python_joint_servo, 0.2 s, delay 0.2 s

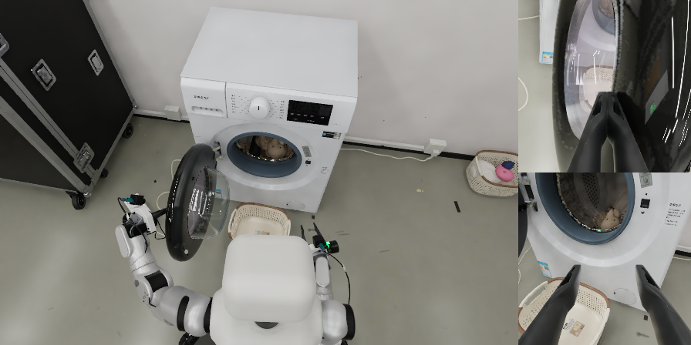R joints 6 -3 -1 2 2 17 0, 337 -154 483, 97 24 -6, 25 -97 2, 41. L joints -24 48 16 27 -80 -30 73, 335 343 594, 75 -48 -46, -27 -85 44, 0. Camera -103 9 1541, 53 2 -84, 4 -100 0
right.servo_j([0.106, -0.050, -0.020, 0.032, 0.028, 0.294, -0.008])
right.gripper.move(0.041)
left.servo_j([-0.415, 0.846, 0.274, 0.467, -1.396, -0.530, 1.280])
left.gripper.move(0.000)

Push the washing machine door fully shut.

left.servo_j([-0.193, 0.840, 0.199, 0.147, -1.613, -0.702, 1.429])
